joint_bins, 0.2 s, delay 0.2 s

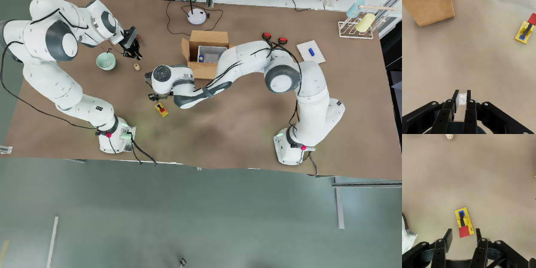R joints 49 46 42 -82 -44 126 79, 153 233 153, 14 20 -97, 43 -90 -12, 46. L joints -14 2 8 -141 -33 131 128, 429 410 123, -15 -40 -90, -95 32 2, 17. Camera -317 -10 1201, 26 1 -97, 6 -100 1

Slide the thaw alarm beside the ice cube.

135 138 124 137 124 127 120 133 126 132 127 124 123 133 137 0
